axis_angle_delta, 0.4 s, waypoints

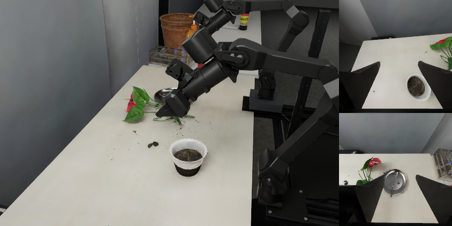R 356 -294 292, 75 -2 -66, -2 -100 1, 69. L 315 304 292, 75 3 -66, -4 -100 -8, 86. Camera 135 946 669, 22 -83 -51, -97 -25 0

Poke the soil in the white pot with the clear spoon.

right position: 0.3 0.6 -4.8; rotation: 0.20 0.70 -0.69 3.2; gripper: 6.0
left position: -3.9 0.9 -0.5; rotation: 0.86 0.44 -0.26 5.6
